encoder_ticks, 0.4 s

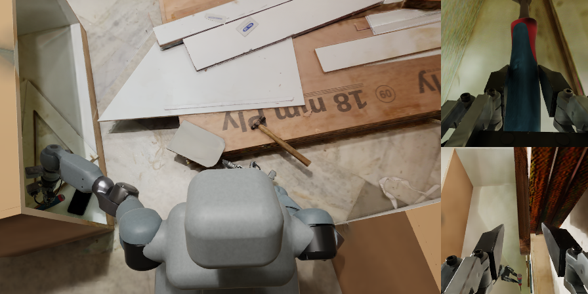R joints -66 68 -8 55 89 -20 -55, 362 -9 9, 58 82 0, 0 1 -100, 39. L joints 32 -64 -90 -43 -27 24 -74, 184 797 46, -51 44 -74, 83 50 -27, 29. Camera -16 22 1367, 32 -1 -95, -3 -100 0
1300,2826,1956,2676,3056,1823,1427,39,2414,1323,1028,1559,1742,2318,1212,29

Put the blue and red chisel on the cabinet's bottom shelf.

1300,2826,1956,2676,3056,1823,1427,40,2416,1382,984,1664,1713,2275,1275,0
